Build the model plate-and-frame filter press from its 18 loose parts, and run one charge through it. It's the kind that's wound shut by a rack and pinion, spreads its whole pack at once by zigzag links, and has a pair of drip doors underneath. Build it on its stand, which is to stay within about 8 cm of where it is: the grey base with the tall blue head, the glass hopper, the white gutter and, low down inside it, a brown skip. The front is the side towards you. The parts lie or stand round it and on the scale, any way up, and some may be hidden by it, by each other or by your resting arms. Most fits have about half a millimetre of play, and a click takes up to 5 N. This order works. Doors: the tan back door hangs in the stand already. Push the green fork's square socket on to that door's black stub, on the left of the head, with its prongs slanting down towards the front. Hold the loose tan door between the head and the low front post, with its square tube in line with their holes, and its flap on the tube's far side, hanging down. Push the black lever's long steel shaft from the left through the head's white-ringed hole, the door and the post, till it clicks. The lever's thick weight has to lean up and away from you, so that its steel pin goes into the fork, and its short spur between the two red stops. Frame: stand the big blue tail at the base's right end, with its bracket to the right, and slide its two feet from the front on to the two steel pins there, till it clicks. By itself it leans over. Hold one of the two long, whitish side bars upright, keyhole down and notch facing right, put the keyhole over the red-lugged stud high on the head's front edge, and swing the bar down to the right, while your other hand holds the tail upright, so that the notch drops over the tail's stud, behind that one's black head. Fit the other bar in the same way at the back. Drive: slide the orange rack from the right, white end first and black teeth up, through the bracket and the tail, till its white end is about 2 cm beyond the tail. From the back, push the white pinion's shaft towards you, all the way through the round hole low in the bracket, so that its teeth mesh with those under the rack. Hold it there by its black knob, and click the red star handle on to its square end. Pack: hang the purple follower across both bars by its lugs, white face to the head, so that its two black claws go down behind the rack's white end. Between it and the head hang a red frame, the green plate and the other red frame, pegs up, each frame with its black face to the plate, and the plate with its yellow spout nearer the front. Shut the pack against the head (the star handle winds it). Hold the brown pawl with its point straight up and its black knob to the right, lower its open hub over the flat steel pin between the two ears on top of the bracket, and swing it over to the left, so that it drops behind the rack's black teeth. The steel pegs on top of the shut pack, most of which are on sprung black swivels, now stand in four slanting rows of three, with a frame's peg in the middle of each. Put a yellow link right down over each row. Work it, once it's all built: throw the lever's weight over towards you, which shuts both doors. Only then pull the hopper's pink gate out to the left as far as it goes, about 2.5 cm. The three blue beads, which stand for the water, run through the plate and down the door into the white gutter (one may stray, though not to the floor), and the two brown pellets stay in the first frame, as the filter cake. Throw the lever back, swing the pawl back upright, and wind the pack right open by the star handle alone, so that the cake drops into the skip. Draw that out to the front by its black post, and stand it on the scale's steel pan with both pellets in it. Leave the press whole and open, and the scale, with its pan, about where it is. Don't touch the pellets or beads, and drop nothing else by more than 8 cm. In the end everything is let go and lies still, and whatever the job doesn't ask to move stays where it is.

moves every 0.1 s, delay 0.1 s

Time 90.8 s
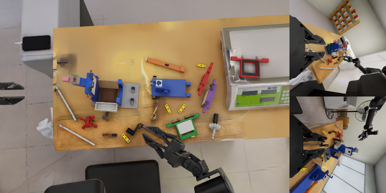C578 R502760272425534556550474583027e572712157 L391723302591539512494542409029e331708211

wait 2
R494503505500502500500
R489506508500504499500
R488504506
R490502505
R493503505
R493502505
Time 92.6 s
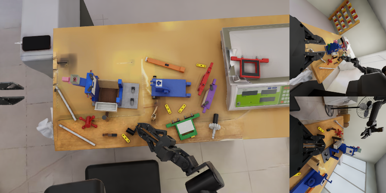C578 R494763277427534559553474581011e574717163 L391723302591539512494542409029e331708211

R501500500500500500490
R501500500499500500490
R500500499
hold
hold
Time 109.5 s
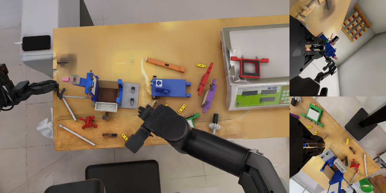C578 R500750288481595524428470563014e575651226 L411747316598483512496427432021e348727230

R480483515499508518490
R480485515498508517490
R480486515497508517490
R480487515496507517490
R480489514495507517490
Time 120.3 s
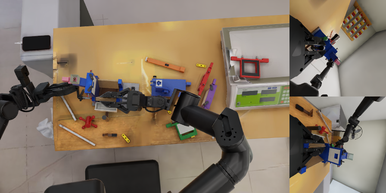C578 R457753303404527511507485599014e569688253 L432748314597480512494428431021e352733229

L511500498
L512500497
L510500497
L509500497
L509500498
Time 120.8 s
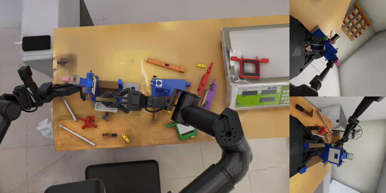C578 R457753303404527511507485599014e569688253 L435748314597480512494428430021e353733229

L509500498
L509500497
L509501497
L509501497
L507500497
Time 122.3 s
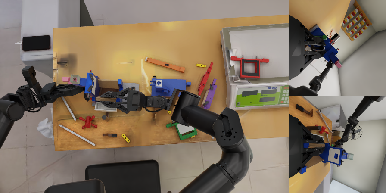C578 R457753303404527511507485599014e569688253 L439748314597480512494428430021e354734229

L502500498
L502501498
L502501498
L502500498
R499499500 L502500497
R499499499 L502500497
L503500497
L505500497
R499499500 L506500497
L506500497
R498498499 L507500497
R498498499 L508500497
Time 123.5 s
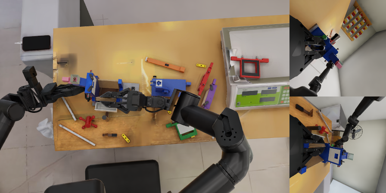C578 R457753303405528512508485599014e569688253 L440748314597480512494428430021e354735229

R498498499 L509500496
R498498498 L509500496
R498498498 L508500496
R498498499 L508500496
R498498499 L507500496
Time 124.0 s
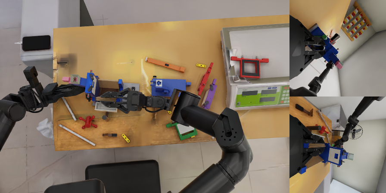C578 R457753303405528512508485599014e569688253 L441748314597480512494428430021e354735229

R498498499 L507500496
R498498499 L506500496
R498498499 L506500496
R498498499 L505500496
R499498499 L505500496
R499498499 L505500496
R498498499 L505500496
R498498499 L505500496
R499498499 L504500497
R499498499 L504500497
R499498499 L504500497
R499498499 L504500497
R499498499 L504500497
R499498499 L504500497
R499498499 L503500497
R499499499 L503500497
L503500497
L503500497
L503499497500500501490
L503499498501499501490
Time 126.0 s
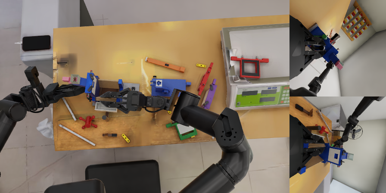C578 R456753303405528512508485599014e569688253 L442748314597480512494428430021e354735229

L503499498
R499499500 L504499498
R499499500 L505499498
R499499499 L505499498
R498499499 L505499498
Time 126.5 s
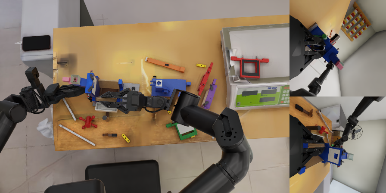C578 R456753303405528511508485599014e569688253 L443748313597481513496429430021e354735228

R498499500 L506499498
L505499498
L504499498
L504499499
L504499499
L503499499
L503499499
L503499499
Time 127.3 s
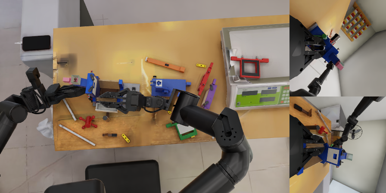C578 R456753303404527511507485599014e569688253 L443748313597481513496429430021e354736228

L503499499
L503499499
L503499499
L503499499
L503499499
L503499499
R501500500500500500514 L502500499500501500514
R500500500500500500512 L501500500500501500514
R501501500500500500509 L501500500500500500512
R502503501 L497501502500499501505
R502504501 L497501502
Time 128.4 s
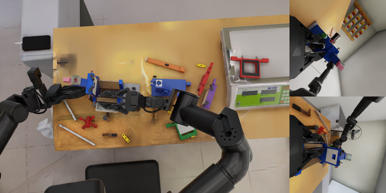C578 R455751302404526511507485599024e569688253 L445747312597480512494429430033e355736228

R503504501 L496501503
R503503502 L496501503
R503503502 L496501503
R503504502 L496501503
R503504502 L496501503
R503504501 L496501502
R503503501 L498500501
R503503501 L499500501
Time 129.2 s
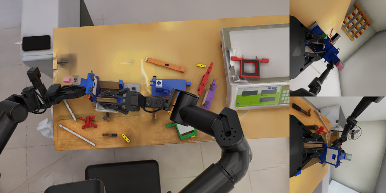C578 R455752302404526511507485599024e569688253 L444748313597481512495429430033e354735228

R503504501
R503504501
R508493499 L487503499
R513482497 L475505498
R520475501499501491500 L468507498
R524475504497501483500 L469507498501500501500
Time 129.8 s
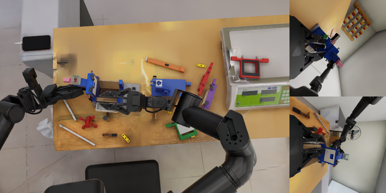C578 R458748301405529510506486599024e571684249 L438748312597481512495429430033e353734227

R527474508499501481540 L478502497508503504491
R530480509499501481540 L487496497515505508491
R534489511498502480540 L491491497517507509493
R535492512499502480540 L491492497517507509500
R536496512499502481534e498480493 L491493499517507509500
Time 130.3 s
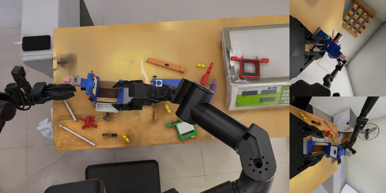C578 R470740303418557509503490599062e576669240 L430748310599488502495441419025e350731228

R536499512498501481523e494481497 L491494498516508508500
R537502513498502480511 L490495499516509508500e503494511
R537503514498502480500 L492496499516509509500
R537505513498502481500 L494494500516509508500
R539508513498502480500 L493495499516509509500
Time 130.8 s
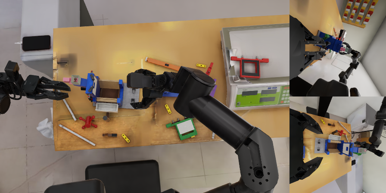C578 R489741309446584507502493600096e571657239 L425746308599508485488468406025e350726234

R539510512497502480500 L493498499515510509500
R538511512497502480500 L493498498515510509500
R525508507498502488500 L497499500509506505500
R524509507498502488500 L497499499508506505500
R534513509498502483500 L495503498511509509500
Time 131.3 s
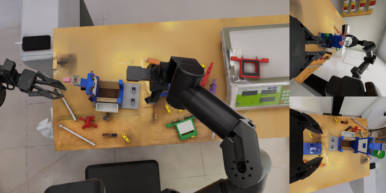C578 R504745313473596505501496600096e562649244 L421745307593526475477487403025e352722238

R524510506498502488500e489498509 L497500499508507506500
R524512505498502488500e488500511 L498499500508507506500
R530516508498502484500 L496504498511509509500e500486508
R522512505498502488500 L498500499509507506500e499486507
R523515504498502488500 L495501499508507507500
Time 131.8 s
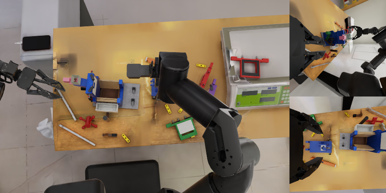C578 R516750317497600503502497600096e553646249 L419747306585543468464500407025e353718242

R530519507497502483500 L493504499510509509500
R522516504498502488500 L497502499508506506500
R519520502498502488500 L499502499507506506500
R525526504498503484500 L496506498510509510500e499485506
R518522502498501487500 L498503499508507507500e499484506
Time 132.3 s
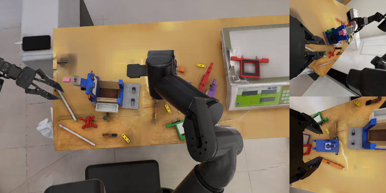C578 R526758320520598500504499600096e544647256 L417749305574558465453508412025e353714244

R513522500499501493500 L496503499508507508500
R513524501500501495500 L494507498510510511500
R510518499499501497500 L496508496511512513500
R507507499 L499508496511512513500
R505501501 L499508496511512513500e498481505
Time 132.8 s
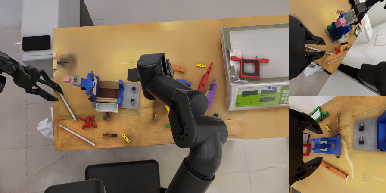C578 R530768320530595499504500600096e537653262 L415752305558574466439511421025e353708246

R505501500 L499509496511512513500e498479504
R505501500 L496510497511511515500
R505500500 L498510497510510515500
R505500500 L501511496510510514500
R503500500 L503511495509510513500
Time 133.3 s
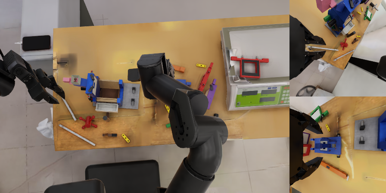C578 R531768320530595499504500600096e537653262 L414758303528592474421506438025e352701248

R503500500 L503507496505507509500e502484504
R503500500 L503506497502504504500e501484503
R503500501 L499505500502502502500
R503500501 L500506499
R502500500 L500507498501501502500
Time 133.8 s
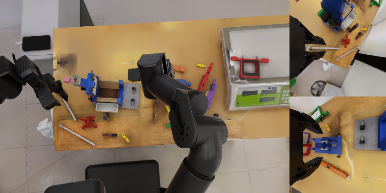C578 R531768320530595499504500600096e537653262 L415761302516596478416502445025e353696249

R502500499 L500508497e500493501
R502500499 L501508497e501492501
R502500500 L499504499
R502500500 L500502499
R502500500
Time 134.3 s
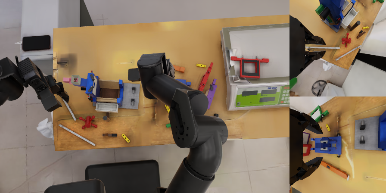C578 R531768320530595499504500600096e537653263 L415764301514597479416501446025e353695249

R502500500
R502500500
R502500500
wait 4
R503508499
R504514499
R504514499
R503511500
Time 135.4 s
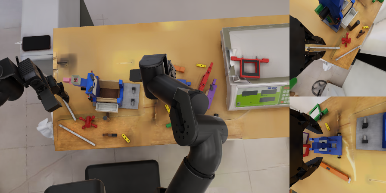C578 R532771320531595498505500600096e538655263 L415765301514597479416501446025e353695249

R503510500
R502509500
R502507500
R501506501
R501504501
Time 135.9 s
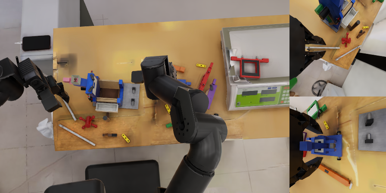C578 R534775320531595498505500600096e538657264 L415765301514597479416501446025e353695249

R501505501
R501505501
R501505500
R500502500501500501460
R499501501501500501460
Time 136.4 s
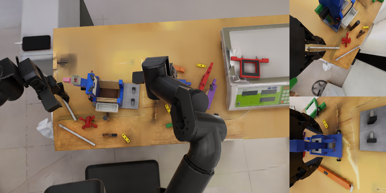C578 R535777320530595499505500600094e539658265 L415765301514597479416501446025e353695249

R499500500500500500460
R498500500500500500460
R498500501500499500460
R498500501500499500460
hold
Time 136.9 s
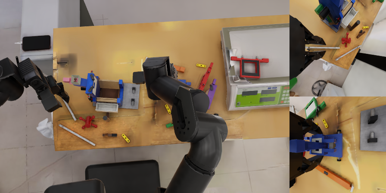C578 R535778320530595499505500600080e539658265 L415765301514597479416501446025e353695249

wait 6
L502508499
L504514497
L504516495
L504514495
L503511497
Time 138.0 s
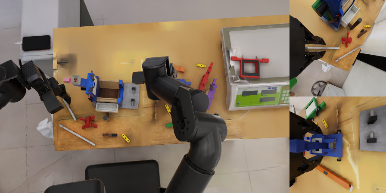C578 R534778320530595499505500600080e539658265 L416769300514597479416501446025e353696249

L503509497
L503508498
L502507498e502497502
L502507498e502497502
L502506499
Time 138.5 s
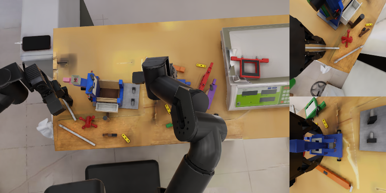C578 R534778320530595499504500600080e539658265 L416774299514597479416501446025e353697249

L502503499500500500475
L501502499500500501475
L501501499500500501484
L501500500500500500493
L500501500500500500493
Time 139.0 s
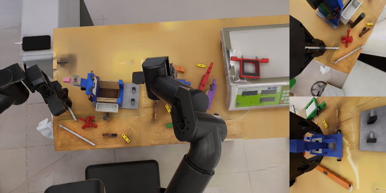C578 R534778320530595499504500600080e539658265 L417775298514597479416500446008e353697250

L500501500500500500493
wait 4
R501488500 L500488500
R500475500 L500476500
R498473501501501505490 L496465502500499497493
R496479501502501510490 L492461504500497495493
R496483499502501512490 L488461505499496494493
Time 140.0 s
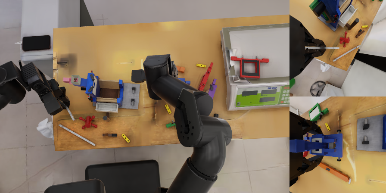C578 R533771319525597499504500600080e542654262 L416766298516596478416502445008e352694249

R498488500501501508490 L493473504500497496493
R496489499501501508490 L494473506500496495493
R491488498501500511490 L494467506498495493493
R489485497501500512490 L491461510498494491493
R494489499501501508490 L494473507500496494493
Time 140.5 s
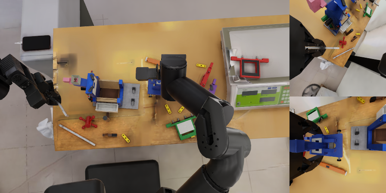C578 R529765318507600500505500600080e552652255 L412751300528593477421509439008e348690245

R491489498501501509490 L496473509499495493493
R485487496501500513490 L499467510497493489493e499490498
R485486497501500513490 L498467512498493490493e499489499
R483484496502501515490 L498467514497492489493
R479483494502501518490 L502465516495492486493
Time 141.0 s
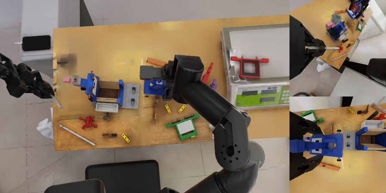C578 R522759316487599501505499600080e561653248 L411737304545586477430518430008e347687244

R486487497501500512490 L501476512497494491493
R485487497501500512490 L505480511496495491493
R477484495501500517490 L508473514494493486493
R474483493501501520490e525523482 L510472519493491484493
R474483493502501520490e523525483 L511475518493491484493
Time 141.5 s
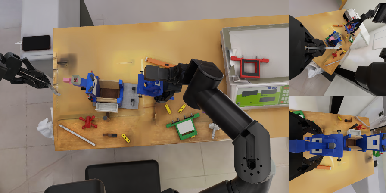C578 R512753314461592503506499600080e571659241 L413724312566572477445525420008e349688246

R473484492502500521490 L513478518492492484493
R475485493501500520490 L514479518492493484493
R476487493501500520490 L516482518491493484493
R475488493501500520490 L518483517491493483493
R476490493501501520490 L519485517491494483493
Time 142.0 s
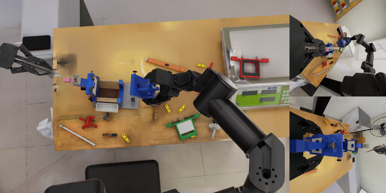C578 R498745310431572505506499600080e580670234 L419713321586546480466526410008e353692250

R477491493501501520490 L519487516491495484493
R479494492500500520490 L522489516491495484493
R480497493500500520490 L523490515490495483493
R483502495500500519490 L524493514490496483493
R486507494500500519490 L525496513490496483493
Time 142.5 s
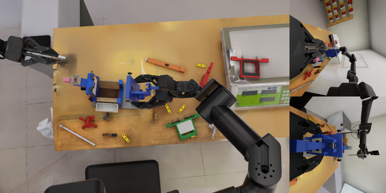C578 R486740307410542506506499600080e582679234 L429707330598516485482518403008e360699254

R492514496500500513490 L529498512490497483493
R498520497499500507490 L531500510490498483493
R500516499499501503490 L532504506491498484493
R500513500 L528506502492499487493
R500508500 L523506499494500489493
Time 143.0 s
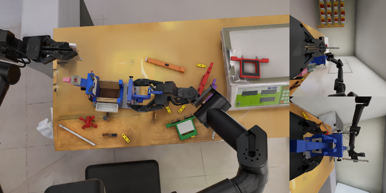C578 R483746305404527507507500600080e580686239 L443707336599487491492506400008e367709257

R500505500 L517502499496500492493
L513502495498500495493
L509500493499500496493
L506500492499500496493
L504500495499500497493
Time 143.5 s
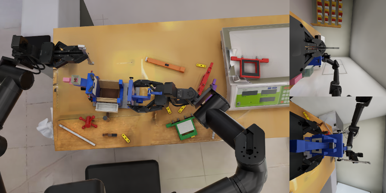C578 R483748305404527507507501600080e579687240 L450709334597476493493501400008e370715256

L501498494
L499496494
L498496494
L498497494
L498497494
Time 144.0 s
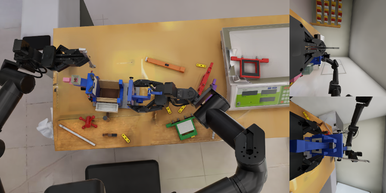C578 R483748305404527507507500600080e579687240 L451710331597475493493500400008e367716254

L498498497
L499498499
L499497500
L499497500
L499497500
L499497500
L499497500
L499497500
L500498500
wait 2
R500505500
R500511500
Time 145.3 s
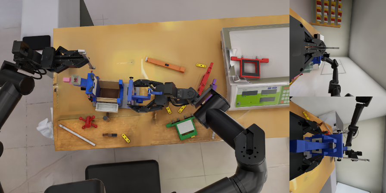C578 R483748306404527507507500600080e579687240 L451710330596474493493501400008e366716253

R500515499
R500513498
R500510498
R500506499
R500506499
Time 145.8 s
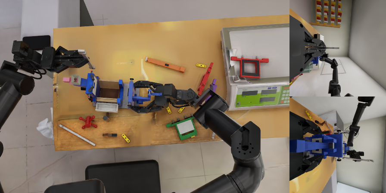C578 R483752305404527507507500600080e578689242 L451709330596474493493501400008e366716253

R500506500
R500508499
R500508499
R500506499
R500503499
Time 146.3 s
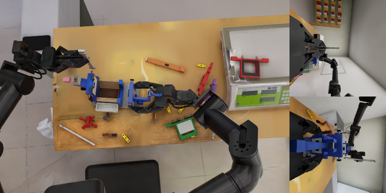C578 R484755305404527507507500600080e577690243 L451709330596474493493501400008e366716253

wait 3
R499501501
R499501502
R500501503
R500501503
R500501503
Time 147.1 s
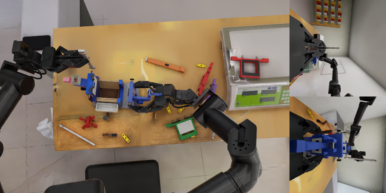C578 R483756306404527507507500600080e576690244 L451709330596474493493501400008e366716253

R500500503
R500500504
R500500504
R500500505
R501500506
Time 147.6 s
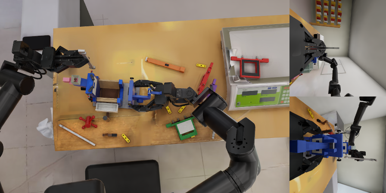C578 R483756307404527506506500600080e575690245 L451709330596474493493501400008e366716253

R501500504
R500500503
hold
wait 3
R500500502
R500500504
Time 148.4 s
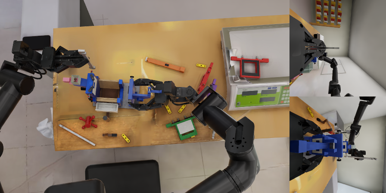C578 R484756309404527507507500600080e575691246 L451709330596474493493501400008e366716253

R500500505
R501500505
R501500504
R500500504
R500501504
